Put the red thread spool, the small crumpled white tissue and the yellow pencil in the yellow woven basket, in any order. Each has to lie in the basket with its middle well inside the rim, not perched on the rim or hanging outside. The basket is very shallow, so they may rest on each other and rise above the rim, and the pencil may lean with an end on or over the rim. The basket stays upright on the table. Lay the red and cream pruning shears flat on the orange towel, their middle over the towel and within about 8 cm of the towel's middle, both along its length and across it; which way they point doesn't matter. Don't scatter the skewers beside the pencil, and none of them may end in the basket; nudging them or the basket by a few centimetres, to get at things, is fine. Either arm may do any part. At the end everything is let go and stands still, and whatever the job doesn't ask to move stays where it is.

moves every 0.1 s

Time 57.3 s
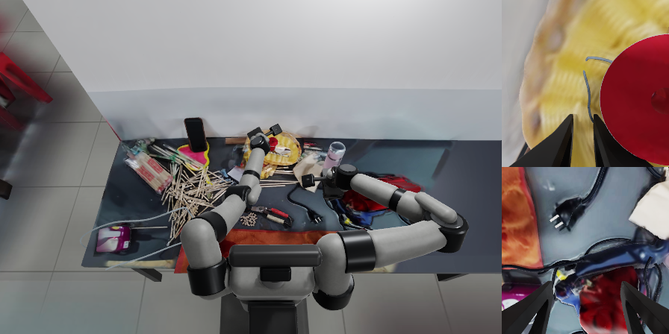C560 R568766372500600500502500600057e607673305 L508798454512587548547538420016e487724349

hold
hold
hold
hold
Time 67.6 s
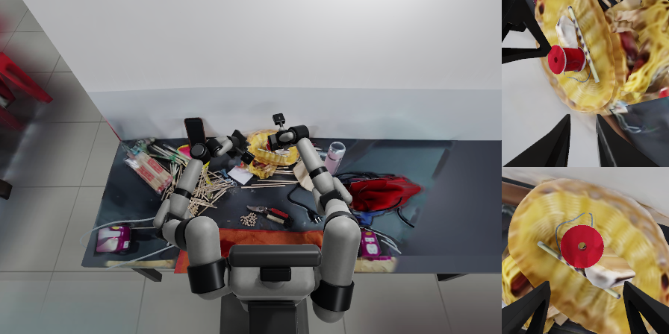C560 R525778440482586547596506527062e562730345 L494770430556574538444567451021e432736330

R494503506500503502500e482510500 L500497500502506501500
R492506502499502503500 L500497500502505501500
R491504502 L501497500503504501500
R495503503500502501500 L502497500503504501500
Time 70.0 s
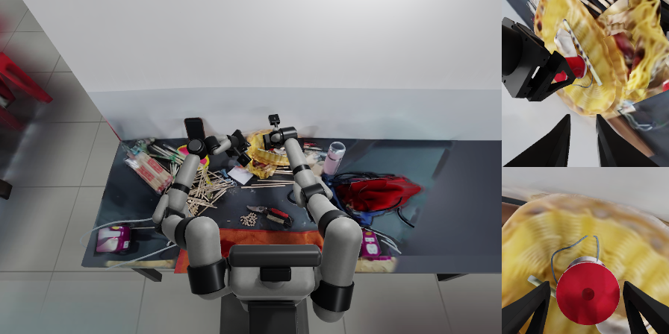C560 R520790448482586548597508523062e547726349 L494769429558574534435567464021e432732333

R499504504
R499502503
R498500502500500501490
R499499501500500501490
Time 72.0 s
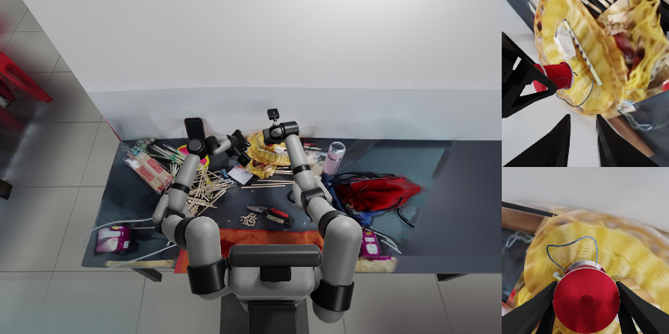C560 R517779447477585548596512524048e547730347 L494769429558574534435567464021e432732333

R510496486499496510490
R509500486499495510490
R507498488500495511490
R507497489500495511490
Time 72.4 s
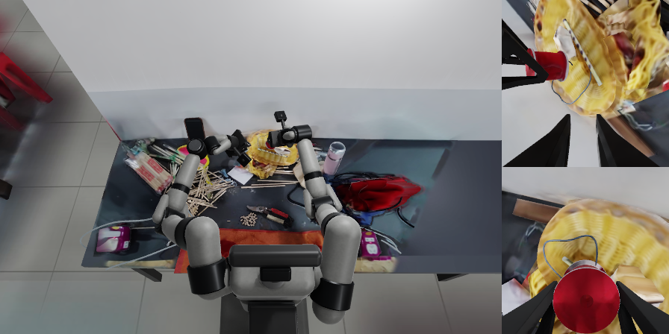C560 R520777441460579546591527531048e556737343 L494769429558574534435567464021e432732333

R505499492499497506490
R505499493499498505490
R503496494500497507490
R505496495500497507490
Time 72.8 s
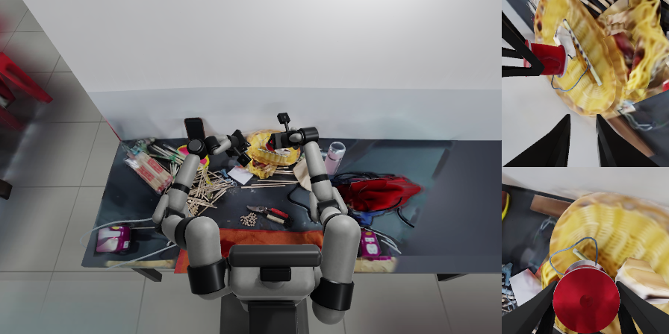C560 R520776439452576544587534535048e560738341 L494769429558574534435567464021e432732333

R507500496500499504490
R503498496500499504490
R502497496500498505490
R504497496500498505490
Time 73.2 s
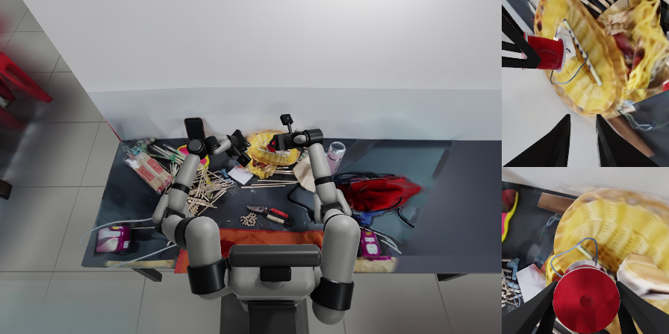C560 R522775437447574542584540537048e564740339 L494769429558574534435567464021e432732333

R505498497500498505490
R503498498500499504490e512497498
R502498499e509497499
R504500502
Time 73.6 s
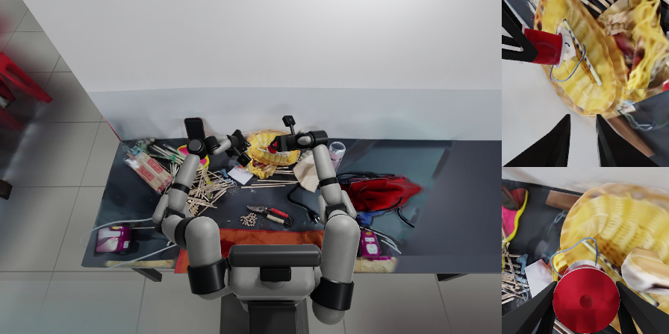C560 R522775435442571540581544538048e567739338 L494769429558574534435567464021e432732333

R502499503
R502499503
R501499503
R501499503
R501499503
R501499503
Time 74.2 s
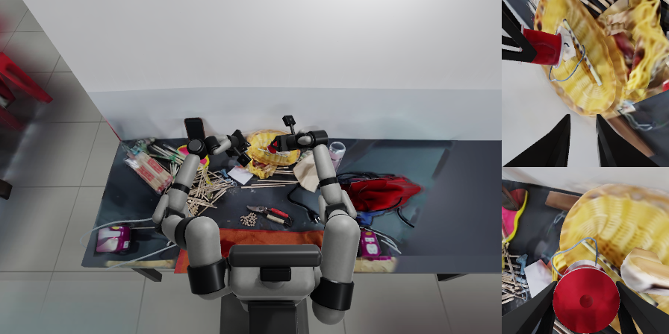C560 R523775435442571541581544538048e567739338 L494769429558574534435567464021e432732333

R501499503
hold
hold
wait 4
L500500501495495498500
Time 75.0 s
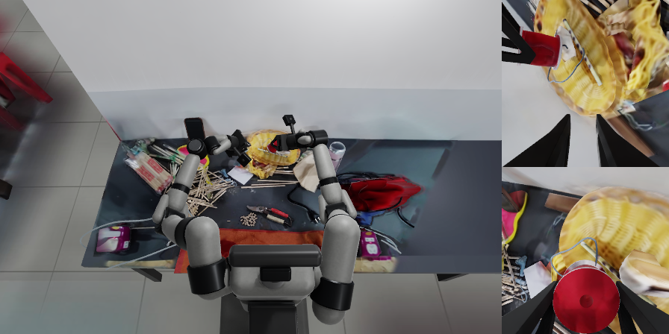C560 R523774436443571541581544538048e567739338 L494769429558574534435567464021e432732333

L500500501491491496500
L501501501488487494500
L503501499487486494500
L503503498486486493500
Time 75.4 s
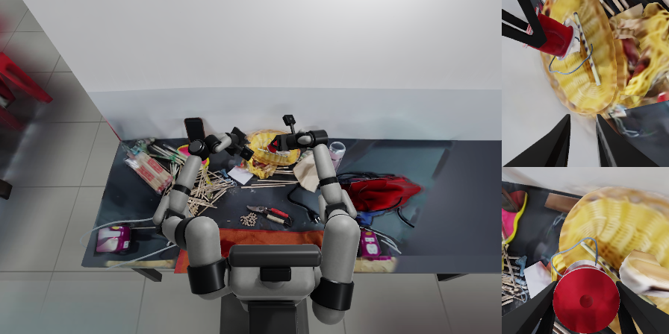C560 R523774436443571541581544538048e567739338 L494768430558574533450565443021e432734332

L502503498485487493500
L502503498485486493500
L504501498486486493500
L505501498487487493500
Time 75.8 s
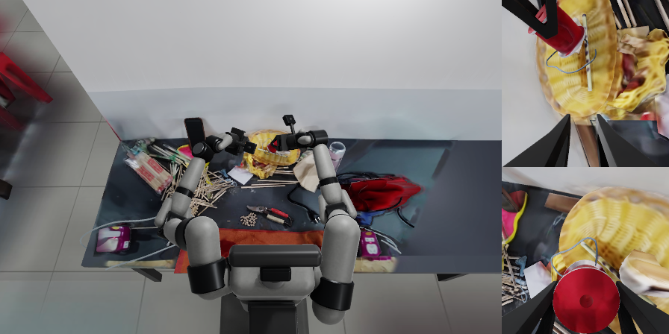C560 R523774436443571541581544538048e567739338 L495769431558575530468555423021e433736331

L503502498486487493500
L503501498486487493500
L504500498487487492500
L504500498487487492500e502502500
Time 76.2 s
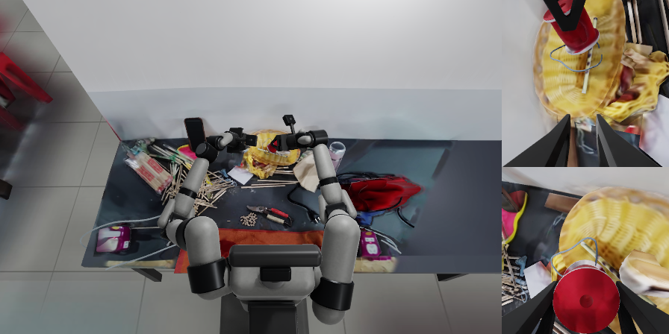C560 R523774436443571541581544538048e567739338 L495769431559575529486545412021e435738331

L504501498487488493500e503501501
L503500499487488494500
L506497499488488493500
L507496499488488493500
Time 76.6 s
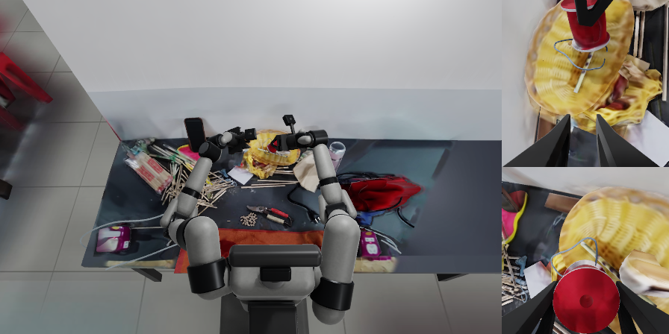C560 R523774436443571541581544538048e567739338 L495771432560575527510527404021e437739331

L506498498488489493500
L506498498488489493500
L505497499488489493500
L505496499488489493500
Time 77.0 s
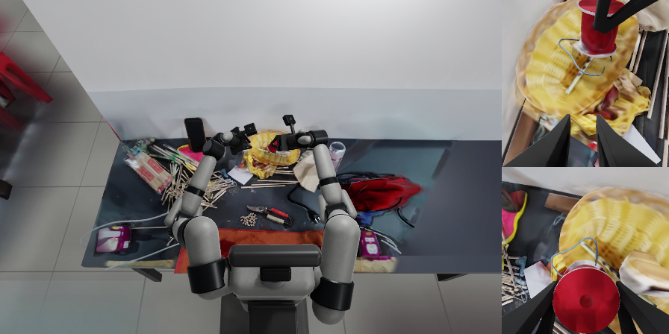C560 R523774436443571541581544538048e567739338 L496771432562574526528510404021e440740333

L505496500488489493500
L505497500489489493500
L505500499489489493500
L504501500488489493496
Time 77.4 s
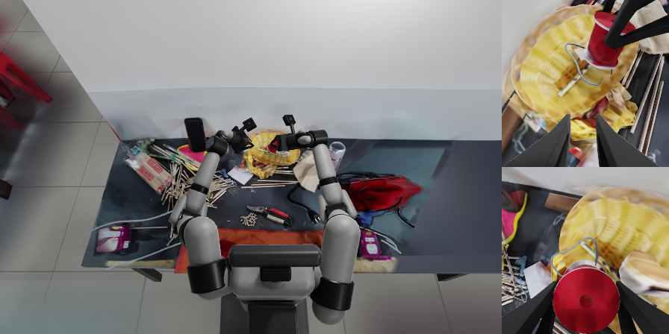C560 R523774436443571541581544538048e567739338 L498770432564573524542493409021e444740335

L504502500488490493500
L504500501489490494500
L505499500490490494500
L506501501490490494500
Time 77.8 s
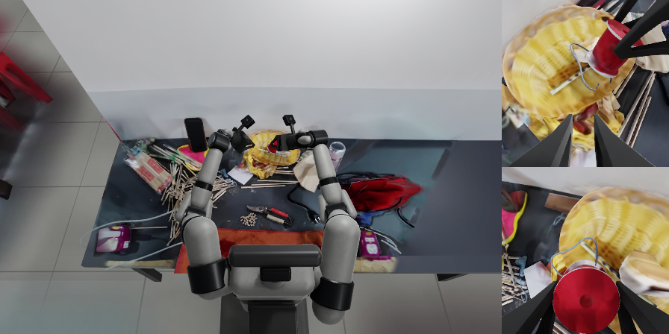C560 R523774436443571541581544538048e567739338 L499771432566571523553477418017e449740337

L507503501490490495500
L510505501491492495500
L512504501493494496500
L510504501494495497500
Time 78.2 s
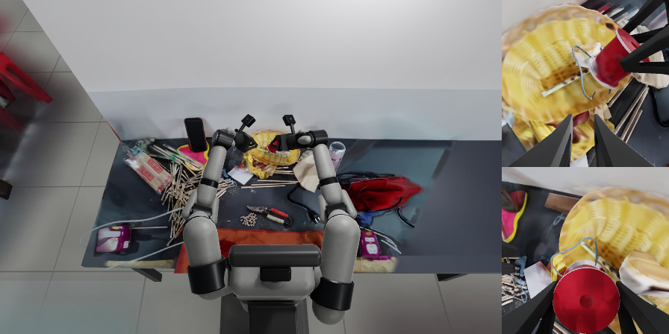C560 R523774436443571541581544538048e567739338 L502773433567571523559468426017e453740339

L507503501496496497500
L504502501497497497500
L504504500496497498500
L504505499495497498500
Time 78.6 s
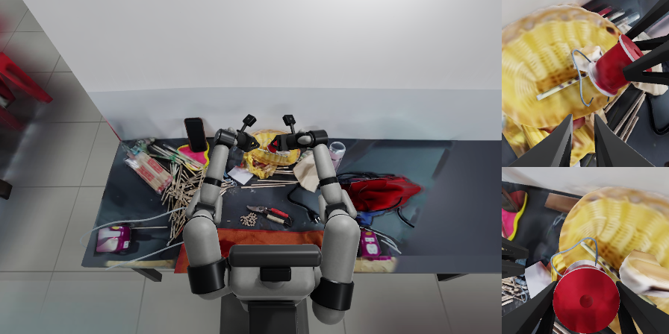C560 R523774436443571541581544538048e567739338 L504775434568570522561462431017e457739340

L505503500496497498500
L504501501497497498500
L504502500497497499500
L502501499498498499500
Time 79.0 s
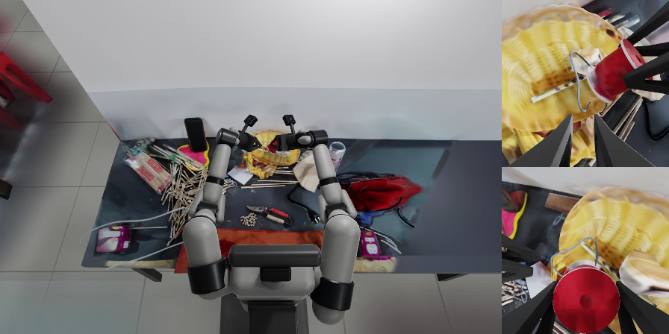C560 R523774436443571541581544538048e567739338 L506775434568570522563459434017e459739341

L500500499
hold
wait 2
L503504501
L506508502
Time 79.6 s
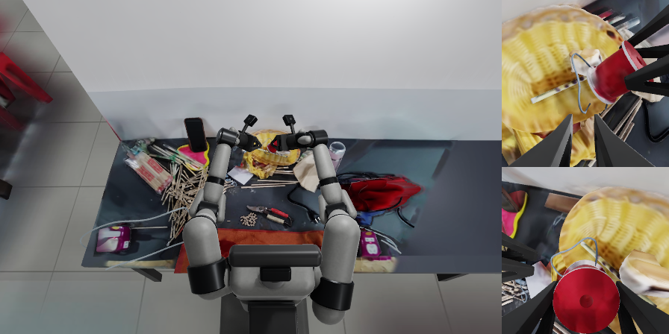C560 R523774436443571541581544538048e567739338 L506776434568570522563458435017e460739341

L508509503
L506503503
L503502503
L503502504
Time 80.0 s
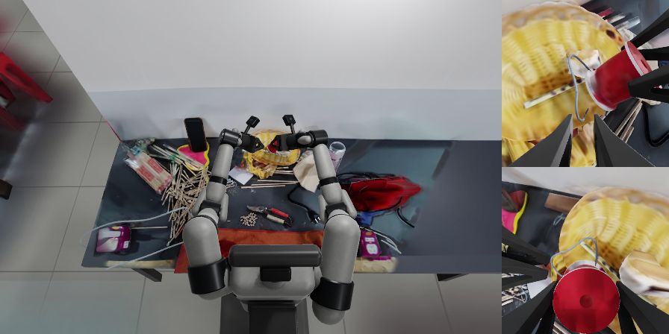C560 R523774436443571541581544538048e567739338 L509778434569569521563457435017e462739342

L503504504
L504503504
L503503504
L503502504
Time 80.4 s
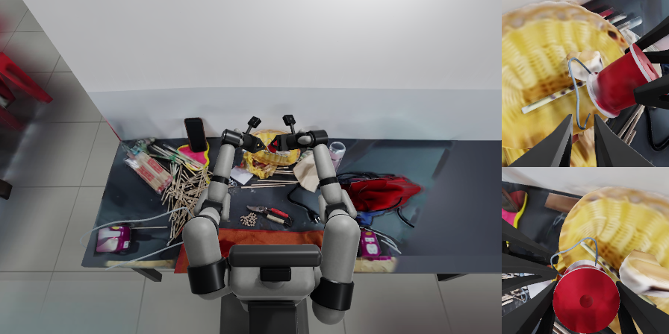C560 R523774436443571541581544538048e567739338 L510780435569569521563457435017e463738342

L502501503
L500500502501500501494
L500499502501500501494
L499499502501500501492
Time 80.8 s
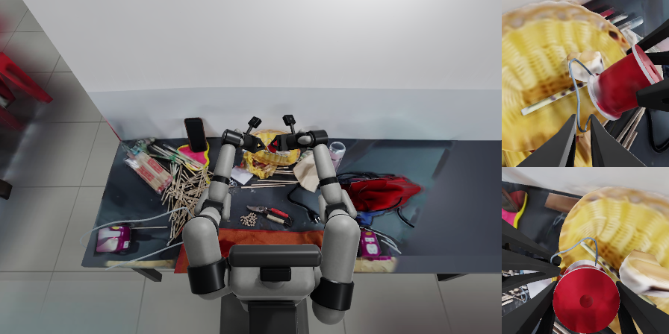C560 R523774436443571541581544538048e567739338 L510781435569569521563457435011e464738342

L500499502501500500494
L500499502501500500495
hold
hold
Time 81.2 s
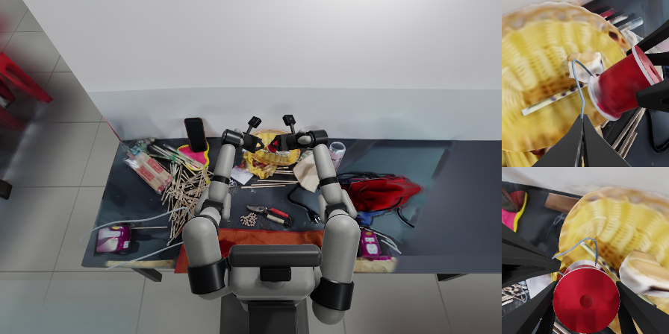C560 R523774436443571541581544538048e567739338 L510780436569569521563457435000e464738343

hold
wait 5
R500500497
R500500495 L500500501
R500501494
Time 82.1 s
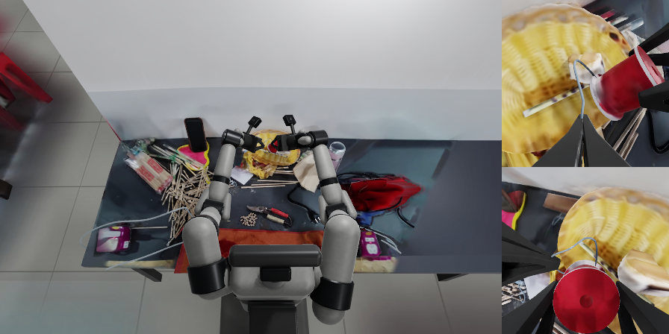C560 R523775435444571542582543538048e568740338 L510781436569569522563458435000e464738343

R498501493 L500499502
R498501492 L501498502
R498499492 L501498502
R497498492e506502496 L502499502
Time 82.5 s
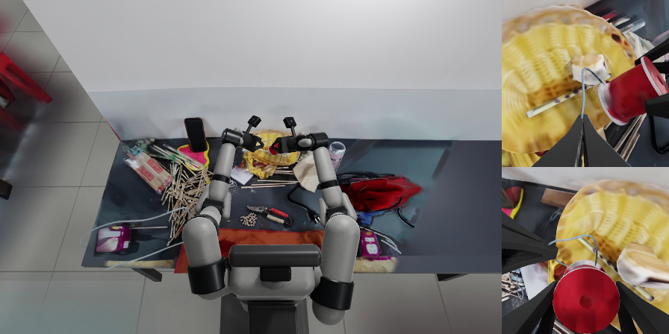C560 R524776433444572542583542538048e568741336 L510780437568569522563458435000e464737343

R496498493e507500497 L502500501
R496498494 L502499501
R496495496
R495496494 L501500501
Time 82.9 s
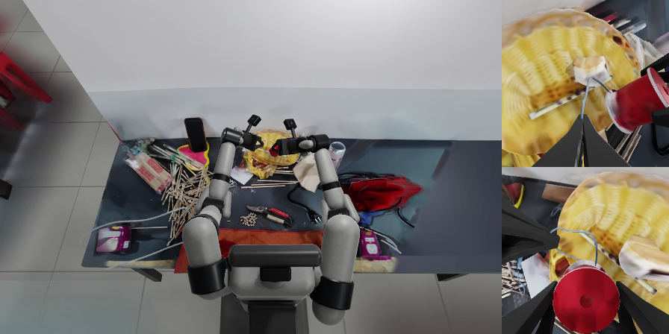C560 R524776431444572541583542537048e570742335 L510780438568569523564459435000e464737344

R495497494 L503501500
R495496494 L503501499
R496497493 L503500500
R496495494e507500497 L502501500
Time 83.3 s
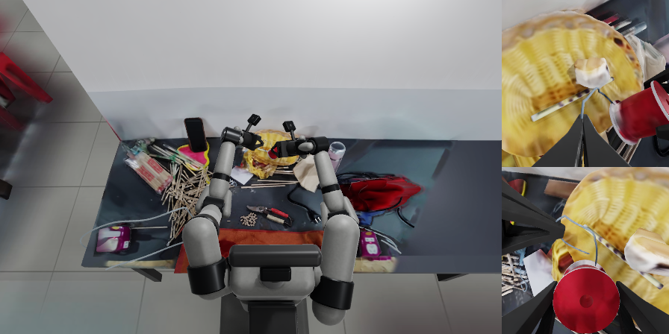C560 R523776428444572541582543537048e570744333 L510780439568569523564459435000e465736344

R497495495e508499498 L502501500
R498495497 L502502499
R498495497 L501501500
R496496495 L501500501
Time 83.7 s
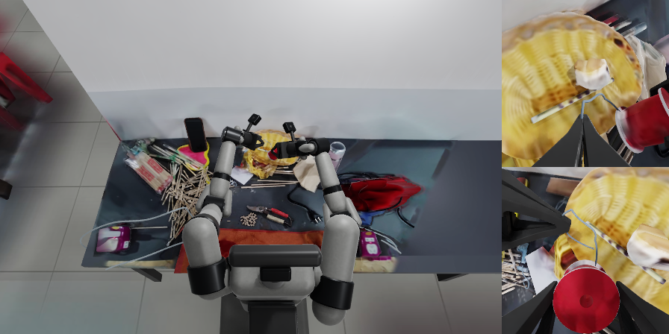C560 R523776427444572541582543538048e572744332 L510780439568569522563458435000e465735345

R496497494
R496498494 L501501500
R498498494 L501501500
R498497494e504501497 L501500501
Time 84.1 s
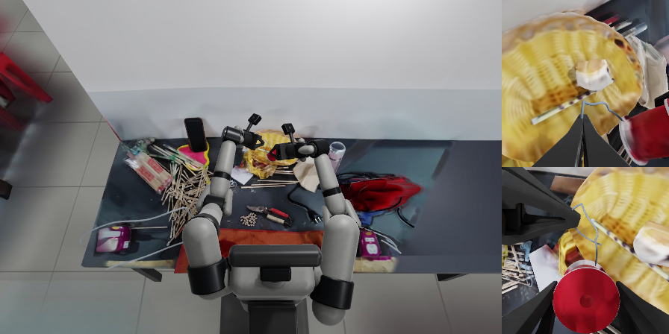C560 R521775425443571541582543538048e571745331 L510780439569569522563458435000e466734345

R498498495e504500497
R500500495 L500499501
R499500495 L499498502
R498500493 L499498503
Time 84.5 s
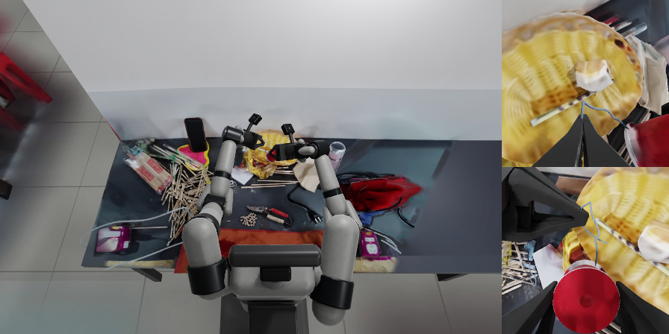C560 R521774424443571542582543538048e572746330 L511781439569569522563458435000e466734346

R499502493 L500498502
R500502494 L499497502
R501503496 L498496502
R501504496 L498497502
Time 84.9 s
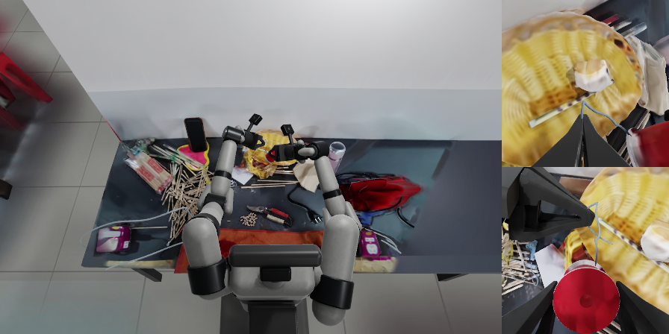C560 R520774423443570542582543539048e572747329 L511781439569569521563457435000e466734346

R501504496 L498497502
R501504496 L498497502
R501504496 L498497503
R501504496 L498497502
R501503496 L498496502
R500503497 L498496502
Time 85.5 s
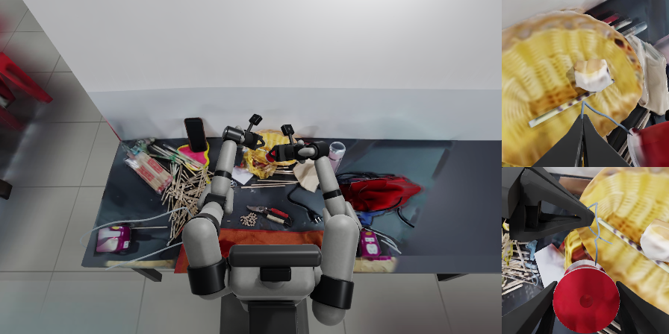C560 R520774423443570542582543539048e572747329 L511781439569569521563457435000e466733346

R500503497 L498497502
R500503497 L498497502
R500503497 L498497502
R501503497 L498496502
R501503497 L498496502
R501503497 L498497502
R501503497 L498497502
R500503497 L498497502
R500503497 L498497502
R500503497 L498497502
R501503497 L498497502
R500503497 L499497502
R500503497 L498497502
R500503497 L498497502
R500503497 L498497502
R500503497 L498497502
R501503497 L498497502
R501503498 L498497502
R500503497 L498497502
R501503495 L499497502
R501503494 L499497502
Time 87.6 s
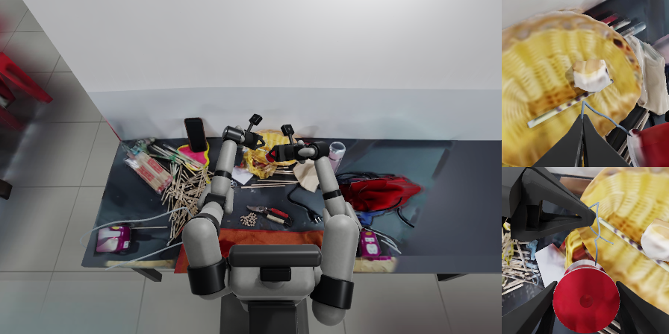C560 R520773423443570543582543539048e572747329 L511781439569569521563457435000e466733346

R501504492 L498497502
R502505491 L497498502
R502507489 L498497502
R502508488 L497498503
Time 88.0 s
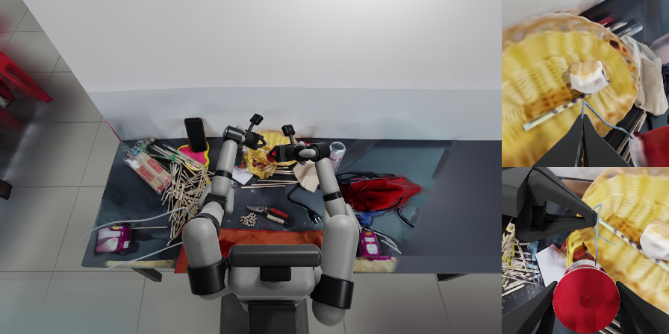C560 R521773422443569544582543538048e572748328 L512781439570569520562456435000e467733346

R502509487497499499490 L496498503
R501509486497498500490 L494499503
R500510485497498500490 L493498504
R500500500500500500490 L500500500500500500500
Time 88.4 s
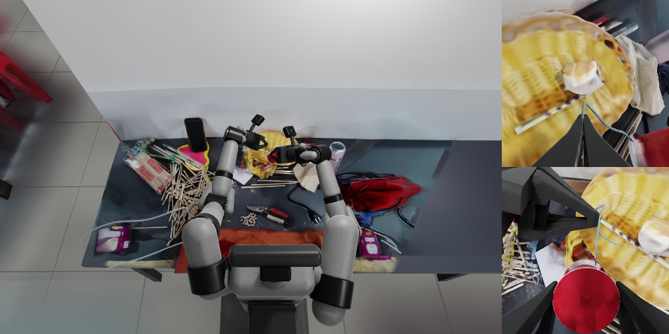C560 R522772421443569545582542538048e572750326 L514781438571568518560455434000e467733346

R500500500 L500500500
hold
hold
hold
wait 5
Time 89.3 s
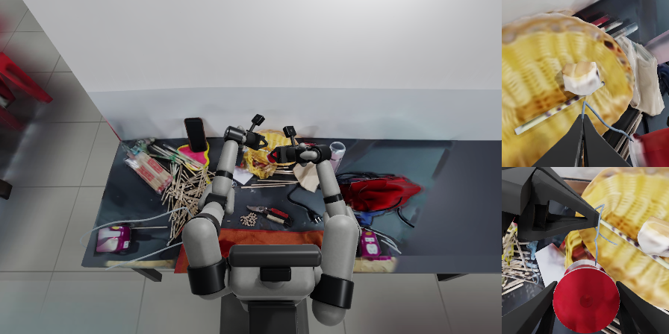C560 R522772421444569546582542538048e572749326 L514781438571568519560455434000e467733346

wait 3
R500501502 L496500503
R500501504 L493499506
R499502504 L493497507
R499502505 L491496506
R499503506 L489497506
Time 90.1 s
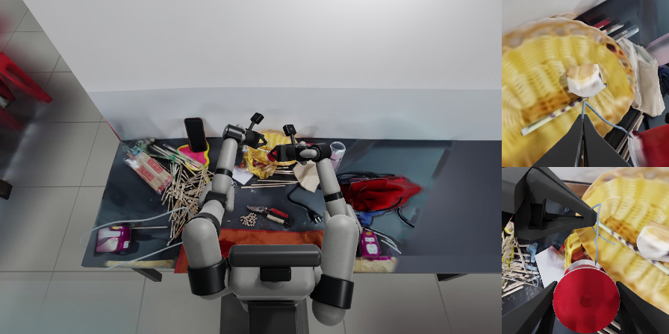C560 R522772423443569545582543538048e572748328 L513780440571568519560455434000e467731347

R500504507 L488497505
R500504507 L488496505
R501504507 L488497503
R502505507 L489497502
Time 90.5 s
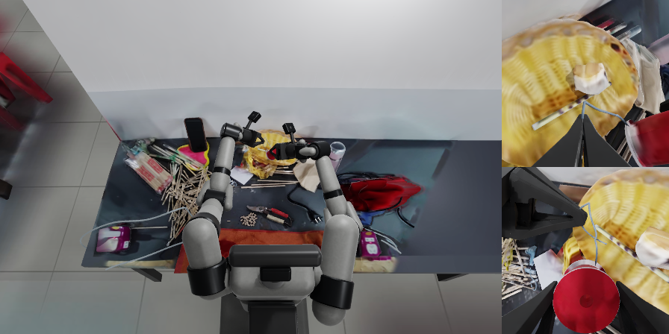C560 R521773425442568545581543539048e573746330 L510779441571568519561455434000e466730348

R503505508 L490498501
R504504509 L491497501
R504503510 L492497500
R504502510 L492496500
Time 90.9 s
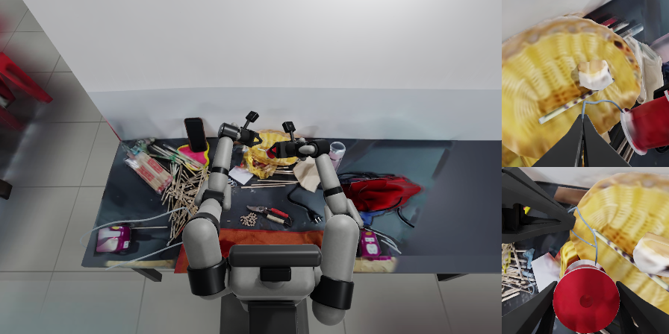C560 R521774428442568544581544539048e573744331 L508778441571568519561456434000e465730348

R504503510 L494498498
R505506509 L495500496
R505507508 L497501495
R505506509 L497502494
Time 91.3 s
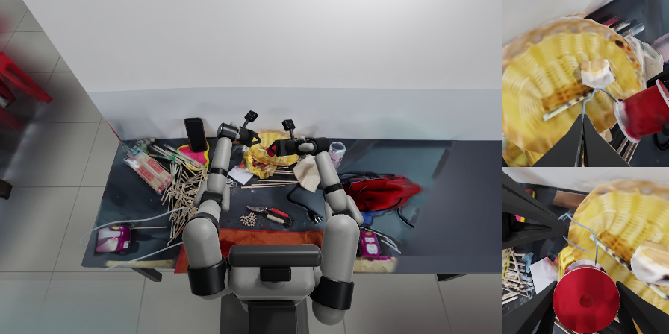C560 R521774431441568544581544539048e573742333 L507778441570569520561457433000e464731347

R505505507 L495501495
R505503504 L493499497
R506503503 L492498498
R507505503 L492497498
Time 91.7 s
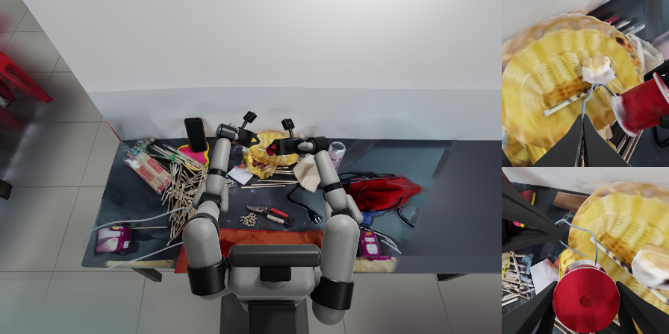C560 R520774431441568544580544540048e572741334 L505778440570568520561457434000e463732346

R507505503 L491496499
R508505503500502498490 L490496500
R508506502500502498490 L490495500
R509507502500502497490 L489494500
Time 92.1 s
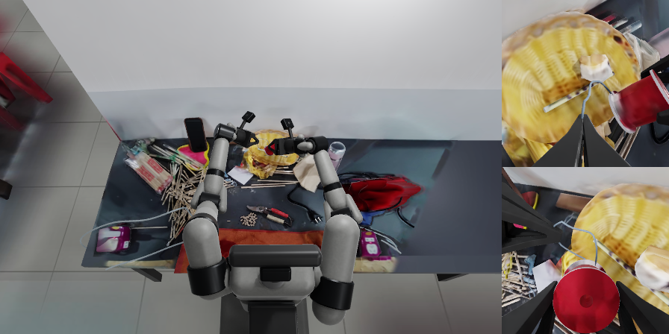C560 R519774431440567544580545540048e572741334 L504777440571568519560456434000e462732346

R510507502500502497490 L489493501
R511507503500502497490 L488493502
R506504502 L492495500
R502499503 L496498497
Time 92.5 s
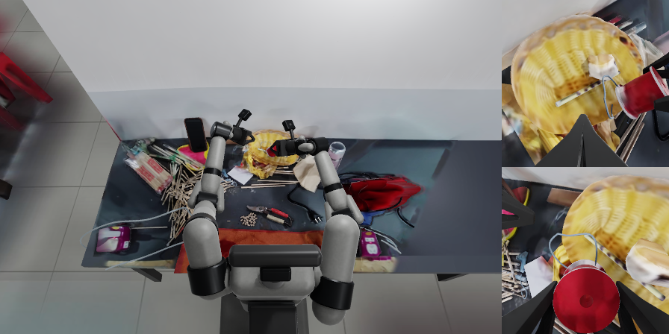C560 R522776431442569544581543539048e573741334 L500775441569569521562458434000e460731346

R501498503 L497499497
R501497503 L497498497
R501497503 L498498496498501498500
R501498503 L498498497
